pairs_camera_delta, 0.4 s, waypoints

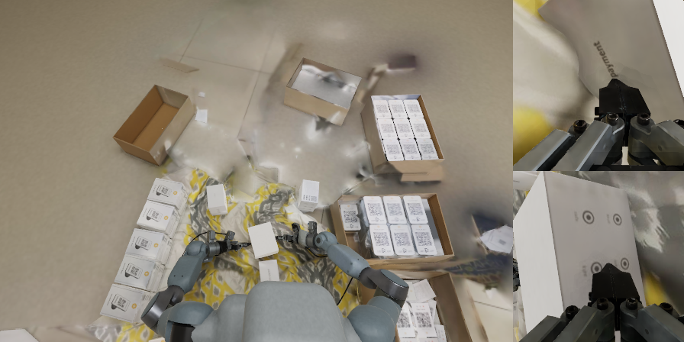R 103 358 1425, -76 10 64, 64 28 71, 0. L -35 390 1414, 84 4 53, 54 -7 -84, 0. Camera 1488, -1 -44 -90

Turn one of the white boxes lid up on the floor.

R: position x=-14 y=+1 z=-11 rotation rx=-0.2 ry=-1.0 rz=-0.2 | L: position x=+12 y=-6 z=-7 rotation rx=+0.0 ry=+0.6 rz=+0.0
